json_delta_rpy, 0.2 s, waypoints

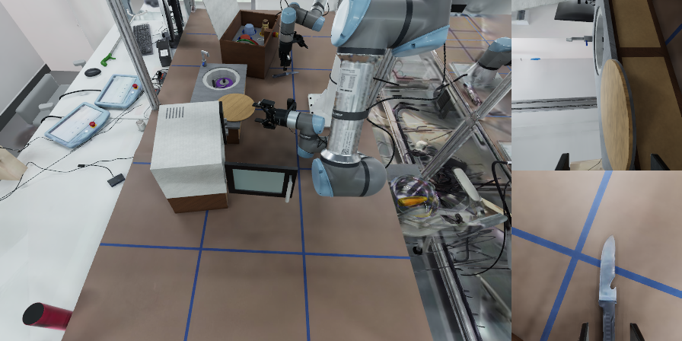R 263 -329 59, 0 0 -100, -36 93 0, 46. L 422 197 166, 91 -38 -14, -12 9 -99, 83. Camera 380 1125 1014, 2 -57 -82, -100 -4 0

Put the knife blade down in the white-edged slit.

{"right": {"position": {"x": -1.6, "y": 0.6, "z": -36.3}, "rotation": {"roll": 0.1, "pitch": 0.1, "yaw": -0.6}}, "left": {"position": {"x": 32.7, "y": -14.2, "z": -5.3}, "rotation": {"roll": -0.1, "pitch": -0.1, "yaw": 0.0}}}
